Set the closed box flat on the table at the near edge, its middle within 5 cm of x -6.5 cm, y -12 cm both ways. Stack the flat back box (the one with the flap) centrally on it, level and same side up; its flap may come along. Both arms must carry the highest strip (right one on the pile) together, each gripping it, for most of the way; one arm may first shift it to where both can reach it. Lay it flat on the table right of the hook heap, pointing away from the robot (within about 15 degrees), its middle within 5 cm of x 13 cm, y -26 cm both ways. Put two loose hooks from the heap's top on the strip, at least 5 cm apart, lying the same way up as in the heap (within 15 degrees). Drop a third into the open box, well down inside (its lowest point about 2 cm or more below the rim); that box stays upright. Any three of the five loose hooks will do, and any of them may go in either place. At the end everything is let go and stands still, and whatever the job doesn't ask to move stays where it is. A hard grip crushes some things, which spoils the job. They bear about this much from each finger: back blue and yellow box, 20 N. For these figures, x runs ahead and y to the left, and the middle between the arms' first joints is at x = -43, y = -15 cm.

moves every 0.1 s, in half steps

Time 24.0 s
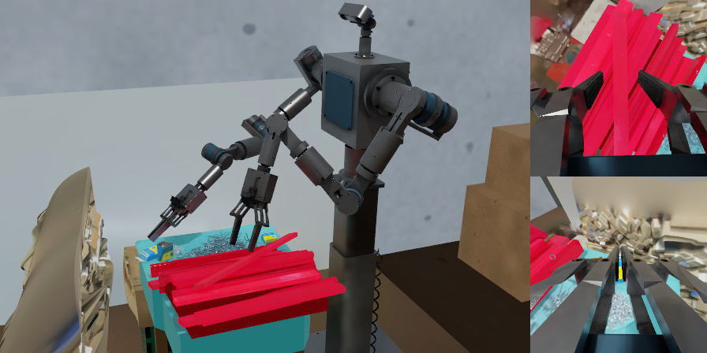C520 R410703680436554446436501577004e508652797 L486680617472590465423500563058e564654641

R500506500
R500504500
R500504500
R499506502
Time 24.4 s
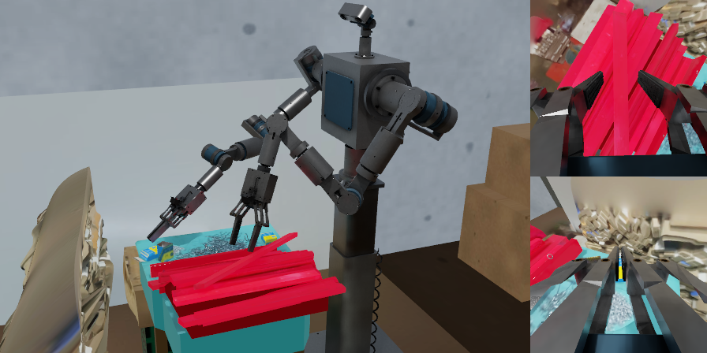C520 R410704680436554446436500577004e508652797 L486680617472590465423500563058e564654641

R499506502
R500506500
R500504500
R500504500
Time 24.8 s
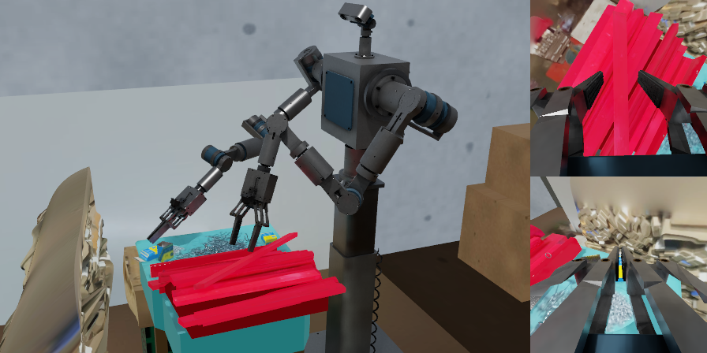C520 R410705680436554446436501577004e508652796 L486680617472590465423500563058e564654641

R500506500
R500506500
R502504501
R502504501
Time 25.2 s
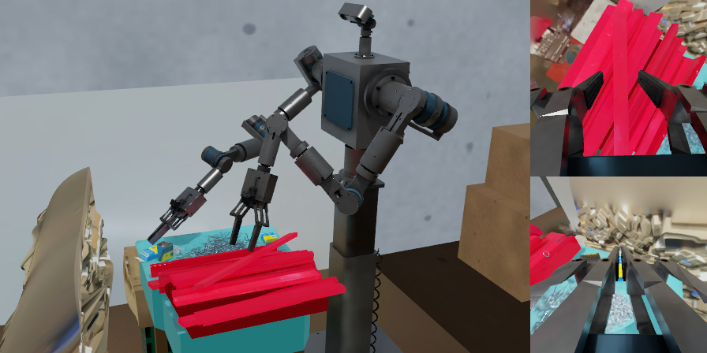C520 R410706680436554446436501577004e509652796 L486680617472590465423500563058e564654641

R500506500
R500506500
R499504502
R499506502
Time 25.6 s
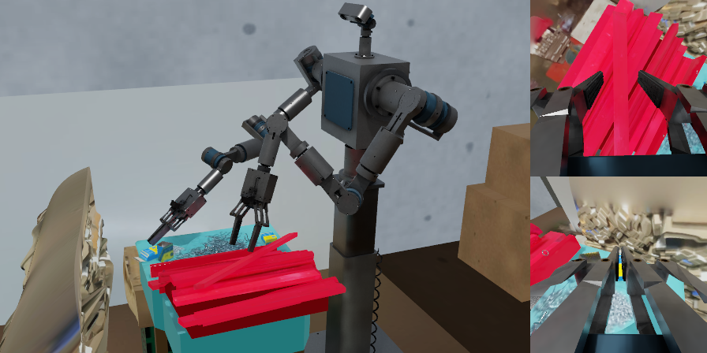C520 R410707680435554446436501577004e509652796 L486680617472590465423500563058e564654641

R500506500
R500504500
R500504500
R502506501
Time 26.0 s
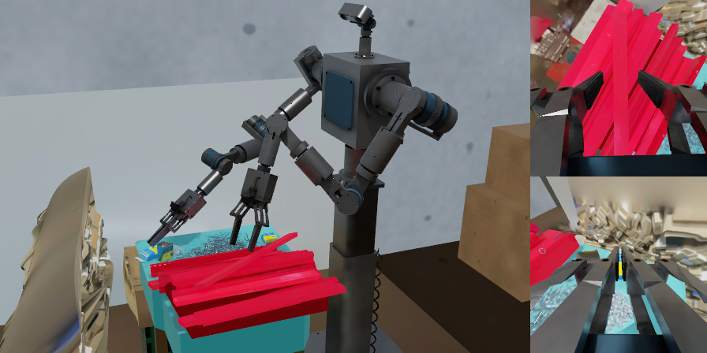C520 R410708680435554446436501577004e509652796 L486680617472590465423500563058e564654641

R502506501
R500506500
R500504500
R500504500
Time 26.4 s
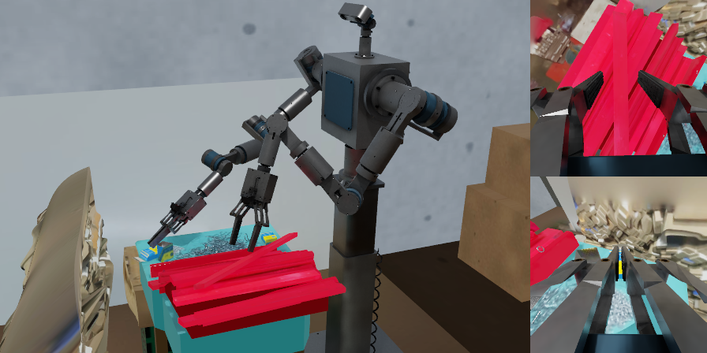C520 R410709680435554446436501577004e509652796 L486680617472590465423500563058e564654641

R500506500
R499506502
R502506501
R502506501
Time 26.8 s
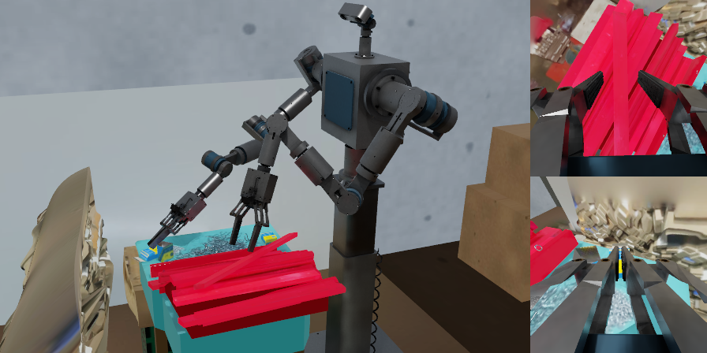C520 R410710680435554446436501577004e509652796 L486680617472590465423500563058e564654641

R500504500
R500504500
R500504500
R500504500
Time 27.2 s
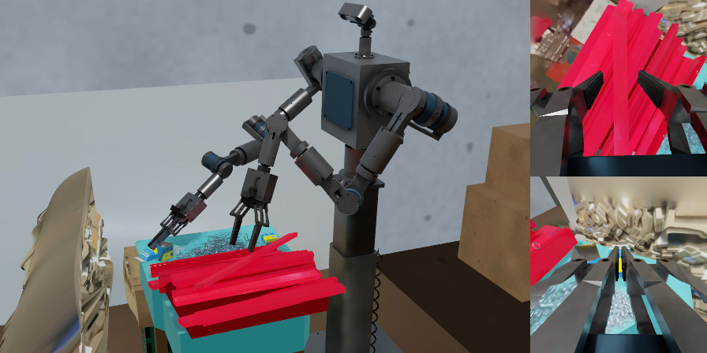C520 R410711680435554446436501577004e509652795 L486680617472590465423500563058e564654641

R500506500
R502506501
R502506501
R500506500
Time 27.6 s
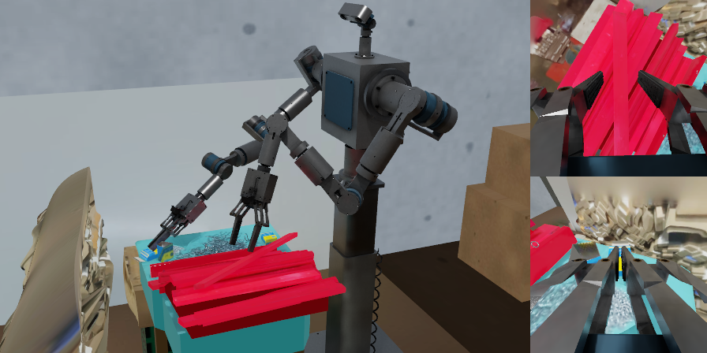C520 R410712680435554446436501577004e510652795 L486680617472590465423500563058e564654641

R500506500
hold
hold
R500504500
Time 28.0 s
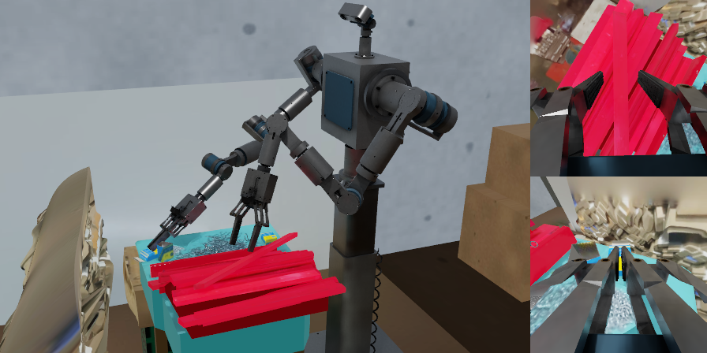C520 R409712680435553446436501577004e510652795 L486680617472590465423500563058e564654641

R502506501
hold
R500504500
R500500500
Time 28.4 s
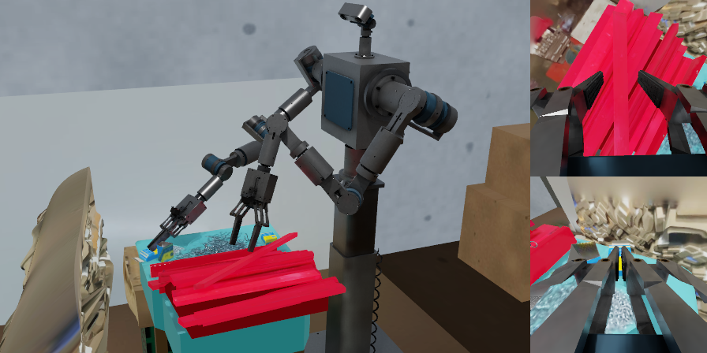C520 R409712680435553445436500577004e510652795 L486680617472590465423500563058e564654641

R500500500
hold
hold
R491502507
R480502514
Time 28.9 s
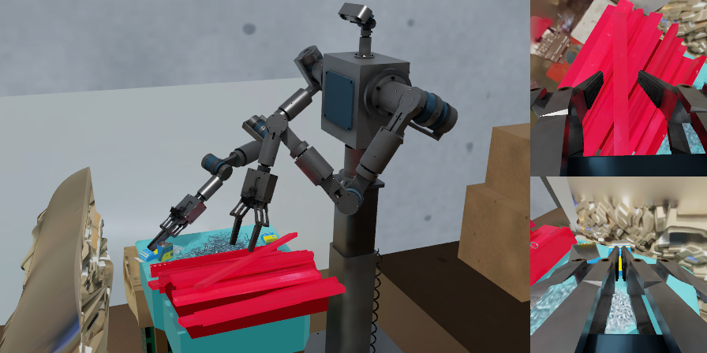C520 R409712680435553445436501577004e509652795 L486680617472590465423500563058e564654641

R483502511
R488502515
R490502522
R494502528
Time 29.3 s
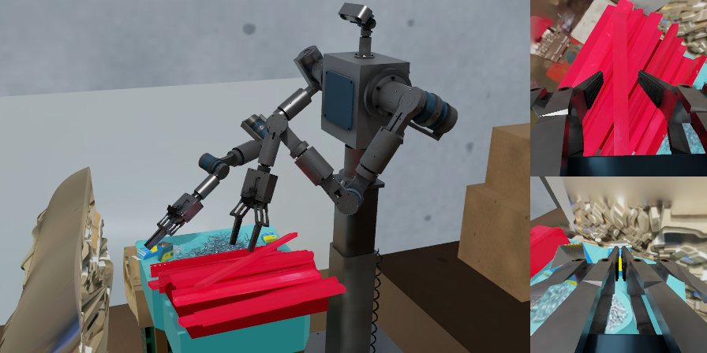C520 R406712684435553445436501577004e508652798 L486680617472590465423500563058e564654641

R498502529
R500502517
R505502517
R511502523
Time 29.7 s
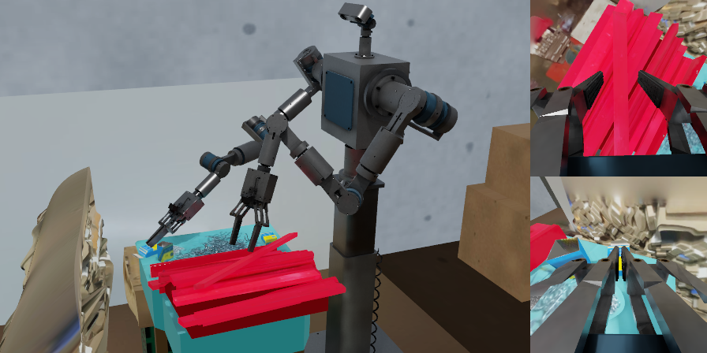C520 R407712687435553445436501577004e508655802 L486680617472590465423500563058e564654641

R510504525
R505480510504500495540
R499454497508498490540
R495458490515498482540
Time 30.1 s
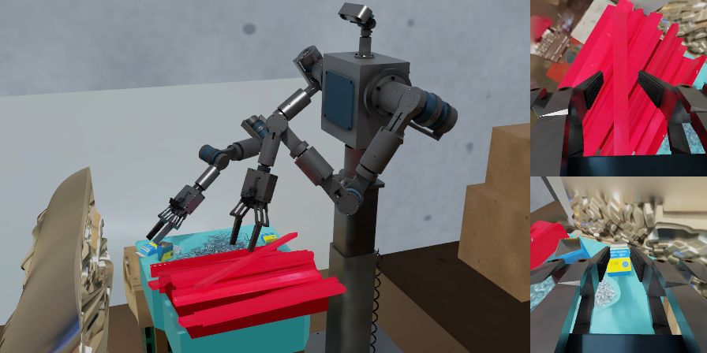C520 R408709690439560448436501576040e506653803 L486680617472590465423500563058e564654641

R493466483519498477521
R496472482515498482509
R497478486511498487500
R498490493505498493500
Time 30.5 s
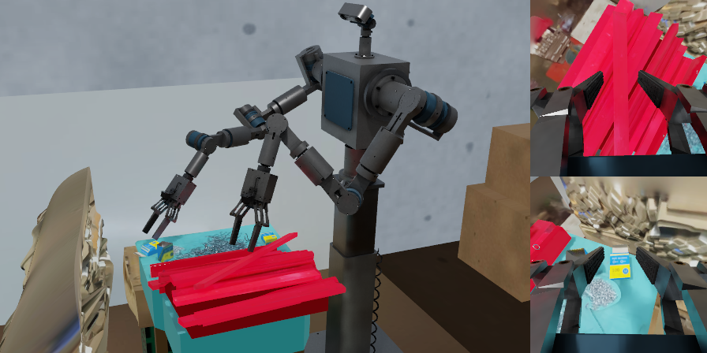C520 R407704688448572454435501576054e499642794 L486680617472590465423500563058e564654641

R501496496
hold
hold
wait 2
R501512504
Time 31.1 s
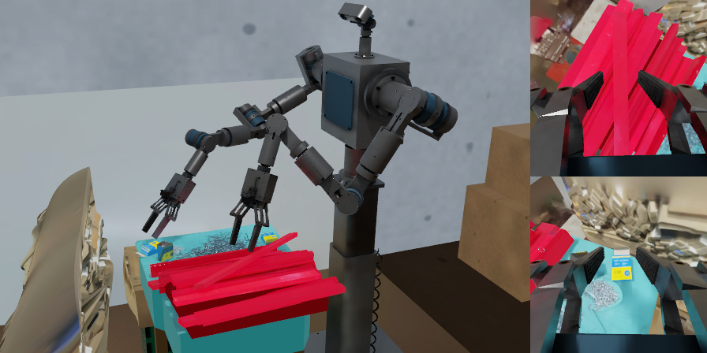C520 R407703687448572453434501575054e499641793 L486680617472590465423500563058e564654641

R502520507503498499500
R502522505
R503520503
R503514503
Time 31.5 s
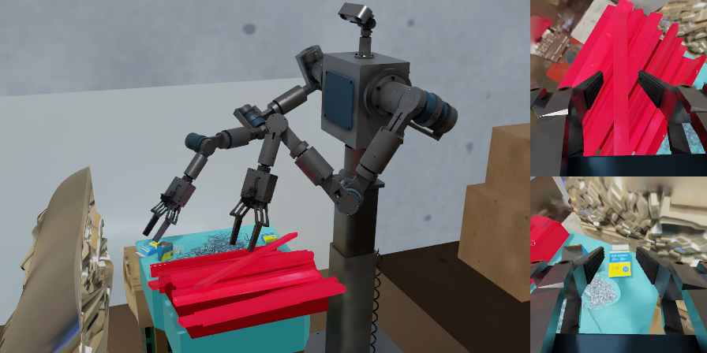C520 R407707688449573454434501575054e499642794 L486680617472590465423500563058e564654641

R501512503503498499500
R501514503
R503512503e512508496
R502510501e513508494
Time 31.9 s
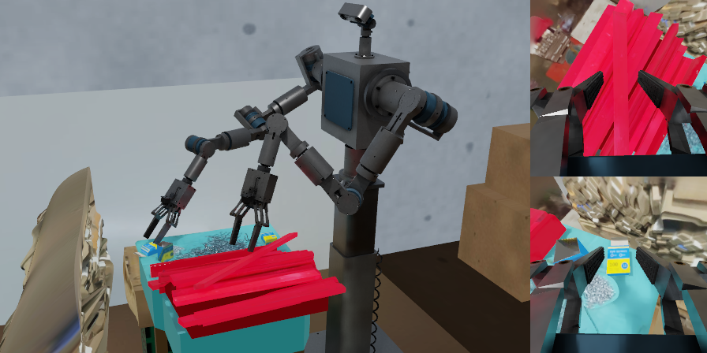C520 R408710689450573454433500574054e500642793 L486680617472590465423500563058e564654641

R502512501
R500510500
R500510500
R500510500
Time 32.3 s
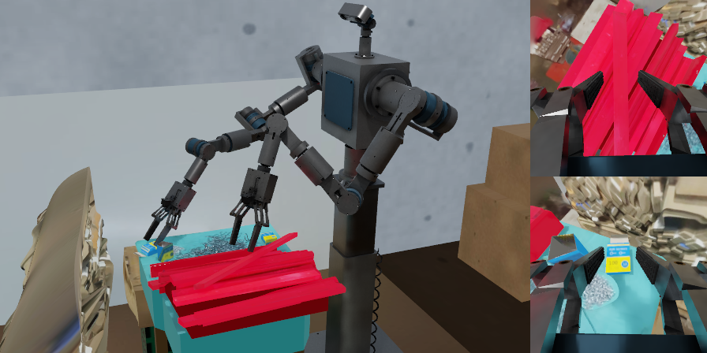C520 R407712689449573454433500574054e501643793 L486680617472590465423500563058e564654641

R500508500
R501508498
R501508498
R500506500
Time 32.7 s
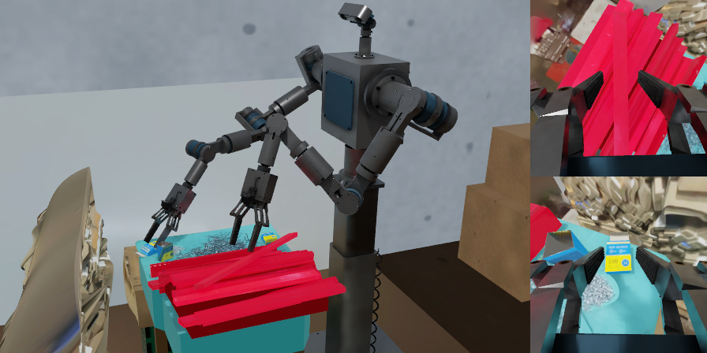C520 R407714689450573454433500575054e501643792 L486680617472590465423500563058e564654641

R500504500
R500504500
R500504500
R500504500e509502493
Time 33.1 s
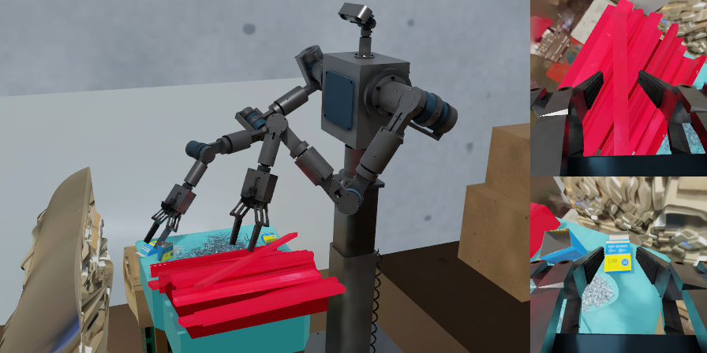C520 R407715689450573454433500574054e502643792 L486680617472590465423500563058e564654641

R501506498e512502491
R501506498
R501504498
R500504500
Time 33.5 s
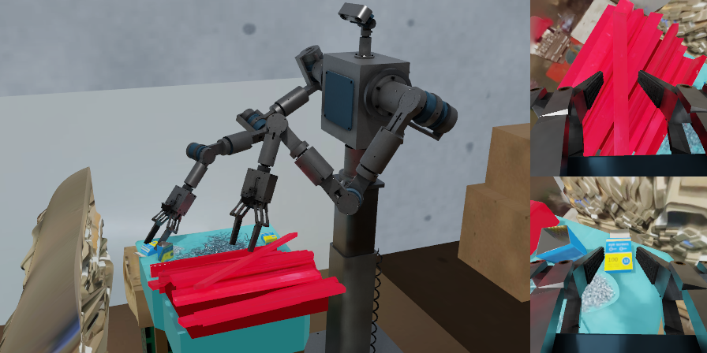C520 R408716689450573454433501574054e503643791 L486680617472590465423500563058e564654641

R502504501500500500495
R500500500500500500495
R500500500500500500494
R501500498500500500494
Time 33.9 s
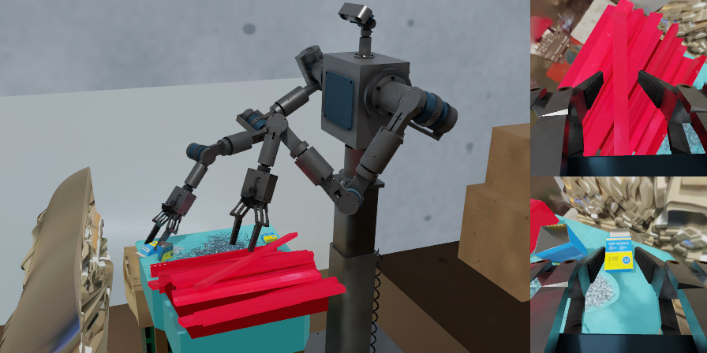C520 R408716689450573454433501574048e503643791 L486680617472590465423500563058e564654641

R501500498500500500494
R500500500500500500494
R500500500500500500494
R500500500500500500494
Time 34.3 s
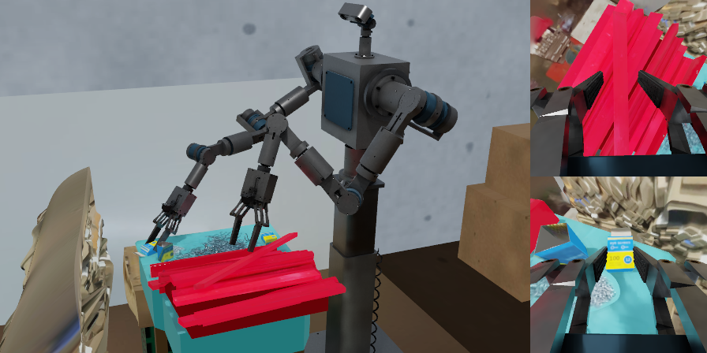C520 R408716689450574454433501574039e503643791 L486680617472590465423500563058e564654641

R500500500500500500494
R500500500500500500494
R500500500500500500494
R500500500500500500495
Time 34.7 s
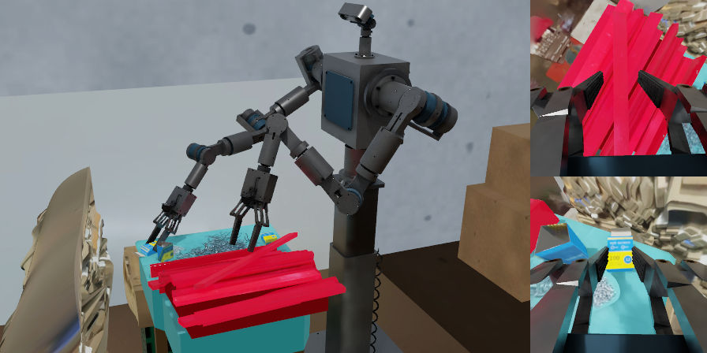C520 R408716689450574454433501574036e503643791 L486680617472590465423500563059e564654641

R500500500500500500495
R500496500500500500507
R500494500
hold
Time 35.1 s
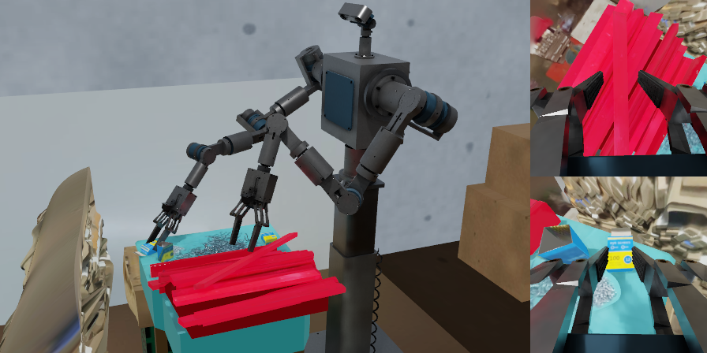C520 R408716689450573454433500574037e503643791 L486680617472590465423500563058e564654641

hold
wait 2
R500494500
R500488500497498501500
R500484500
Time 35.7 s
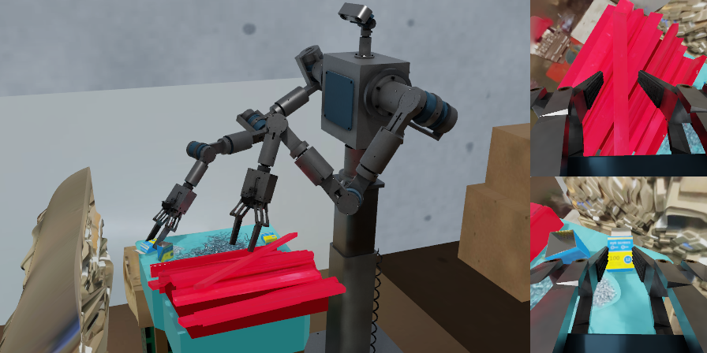C520 R408714689450573453432501574037e503644792 L486680617472590465423500563059e564654641

R499484502
R516456502500492500500
R532432505500482500500
R547426511500474500500
